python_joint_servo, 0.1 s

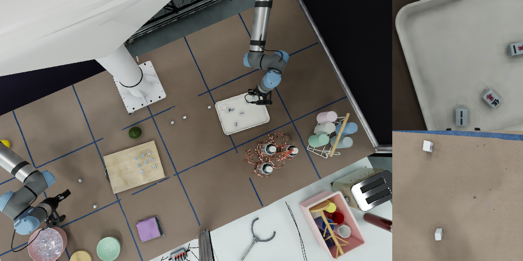R joints 68 -90 105 -102 135 15, 425 -621 146, -26 -2 -97, 7 -100 0, 88. L joints -51 -74 -101 -128 -123 335, 363 638 61, 0 0 -100, -41 -91 0, 29. Camera 521 155 1396, -8 4 -100, 42 91 0
right.servo_j([1.180, -1.568, 1.830, -1.789, 2.351, 0.257])
right.gripper.move(0.088)
left.servo_j([-0.899, -1.289, -1.764, -2.233, -2.153, 5.840])
left.gripper.move(0.029)

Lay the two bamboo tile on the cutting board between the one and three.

left.servo_j([-0.869, -1.318, -1.703, -2.282, -2.137, 5.811])
